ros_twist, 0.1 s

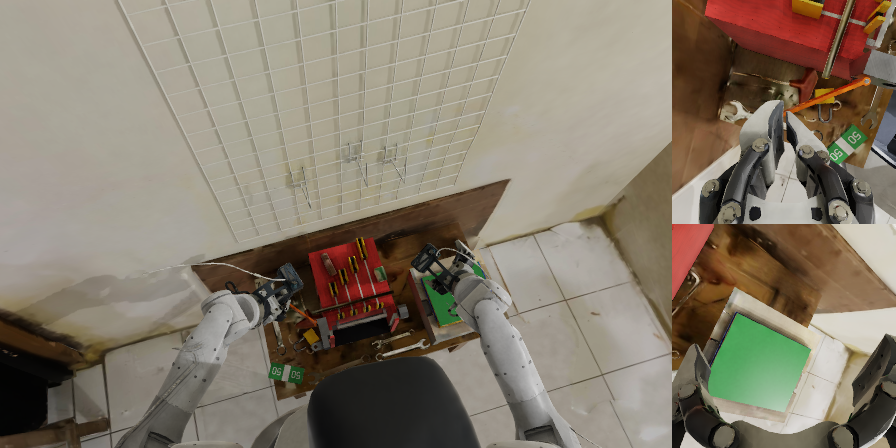R 491 -229 254, 67 16 -73, 62 -65 43, 126. L 400 177 217, 36 -47 -80, -83 -56 -5, 0. Camera 54 43 1481, 41 1 -91, 0 -100 -1

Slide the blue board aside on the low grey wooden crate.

right_twist: {linear: {x: 0.108, y: -0.001, z: -0.055}, angular: {x: -0.57, y: 0.12, z: 0.43}}
right_gripper: {position: 0.126}
left_twist: {linear: {x: 0.034, y: -0.055, z: -0.019}, angular: {x: 0.15, y: 0.23, z: -0.64}}
left_gripper: {position: 0.000}
